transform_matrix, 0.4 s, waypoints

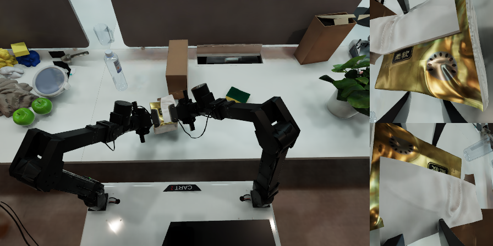R 352 11 77, 31 69 -66, 81 17 56, 35. L 324 125 68, 56 -49 -67, -82 -18 -55, 35. Camera -156 -20 835, 51 -1 -86, -2 -100 0
right matrix: -0.499 0.809 0.311 0.352 0.706 0.171 0.688 0.011 0.503 0.562 -0.656 0.077; gripper: 0.035
left matrix: -0.153 -0.816 0.557 0.324 -0.852 -0.176 -0.493 0.125 0.501 -0.550 -0.668 0.068; gripper: 0.035

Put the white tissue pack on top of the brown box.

right matrix: -0.494 0.815 0.304 0.354 0.691 0.155 0.706 0.013 0.528 0.558 -0.640 0.129; gripper: 0.034
left matrix: -0.223 -0.819 0.529 0.337 -0.818 -0.138 -0.559 0.108 0.531 -0.557 -0.638 0.124
